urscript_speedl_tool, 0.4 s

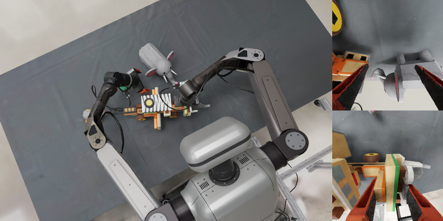R 86 1167 271, 0 100 1, 100 0 9, 47. L -111 1195 400, 45 85 26, -44 -3 90, 99. Camera 1281, 0 98 21, 100 0 0

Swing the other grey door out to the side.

speedl(in_tool([0.000, 0.000, 0.000, 0.00, 0.00, 0.00]), a=5) # right
rq_move(167) # right
speedl(in_tool([0.010, 0.003, -0.005, 0.00, 0.00, -0.01]), a=5) # left
rq_move(0) # left
